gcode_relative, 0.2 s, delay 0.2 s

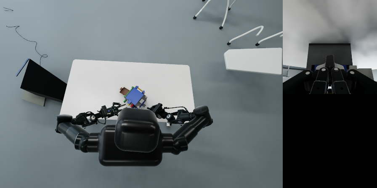R 278 -113 68, 42 57 -71, -80 60 0, 3. L 281 86 112, 44 -85 -28, -89 -46 0, 28. Camera 10 -45 1283, 31 0 -95, 2 -100 1

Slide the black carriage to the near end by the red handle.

T2 G91 G1 X-4.4 Y-8.3 Z-0.2 A0.2 B0.1 C0.1 S28.3
